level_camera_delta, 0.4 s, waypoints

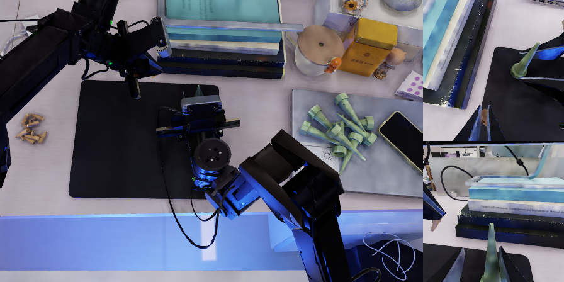R 50 792 428, -17 6 98, 98 -2 17, 36. L -27 768 471, 69 70 16, 22 0 -98, 7. Camera 849, 10 92 38, 99 -11 0

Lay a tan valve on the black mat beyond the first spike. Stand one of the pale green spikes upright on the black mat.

R502490495499500499501 L500500500500500500493
